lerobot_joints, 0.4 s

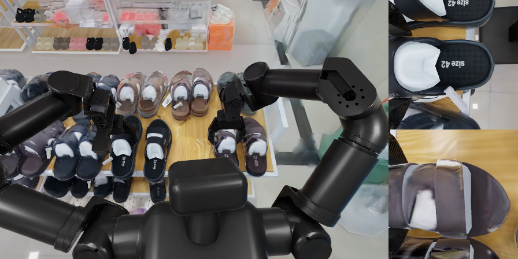R joints 39 -152 -36 -104 158 43 -56, 344 -120 76, -21 1 -98, 0 -100 -1, 90. L joints 37 120 39 -106 1 -54 -70, 362 289 82, 1 1 -100, 0 100 1, 91. Camera -40 19 845, 51 -2 -86, -4 -100 0
{"right_j1.pos": 39.4, "right_j2.pos": -152.4, "right_j3.pos": -36.4, "right_j4.pos": -104.1, "right_j5.pos": 157.7, "right_j6.pos": 43.5, "right_j7.pos": -55.8, "right_grip.pos": 87, "left_j1.pos": 37.1, "left_j2.pos": 119.5, "left_j3.pos": 39.1, "left_j4.pos": -106.3, "left_j5.pos": 1.2, "left_j6.pos": -54.4, "left_j7.pos": -69.5, "left_grip.pos": 89}

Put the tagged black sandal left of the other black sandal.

{"right_j1.pos": 41.8, "right_j2.pos": -152.9, "right_j3.pos": -36.5, "right_j4.pos": -104.7, "right_j5.pos": 160.4, "right_j6.pos": 41.5, "right_j7.pos": -53.6, "right_grip.pos": 58, "left_j1.pos": 39.7, "left_j2.pos": 119.0, "left_j3.pos": 39.4, "left_j4.pos": -107.2, "left_j5.pos": -2.3, "left_j6.pos": -52.9, "left_j7.pos": -67.0, "left_grip.pos": 58}
